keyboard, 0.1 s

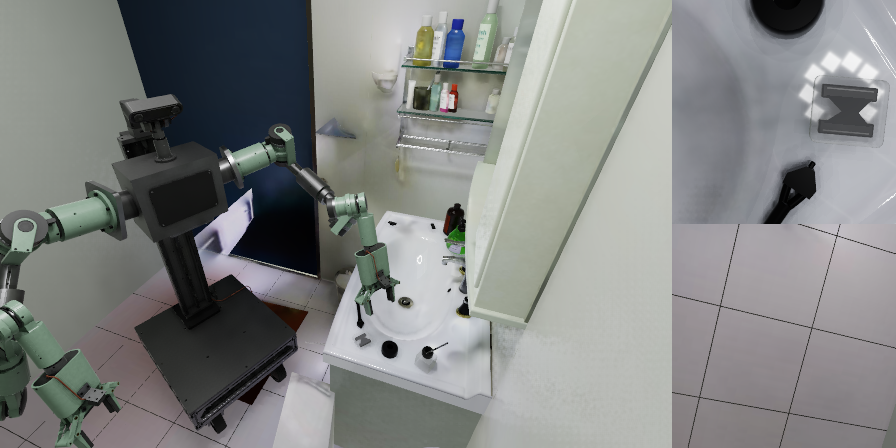R -531 824 377, 22 96 -18, -9 -16 -98, 75. L 134 782 701, 19 95 -25, -81 1 -58, 75. Base. Camera 927, 0 56 83, 100 0 0

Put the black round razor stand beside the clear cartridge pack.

-
